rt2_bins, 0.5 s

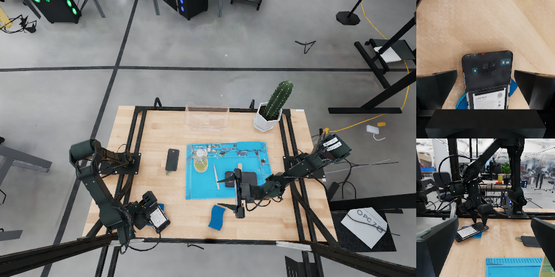R -169 -29 225, -2 100 0, 100 2 0, 79. L -220 320 34, 19 -20 -96, 62 -74 27, 80. Camera -247 24 929, 41 0 -91, 2 -100 1

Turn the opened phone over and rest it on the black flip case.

0 128 128 128 128 128 128 0 128 128 120 128 128 128 0
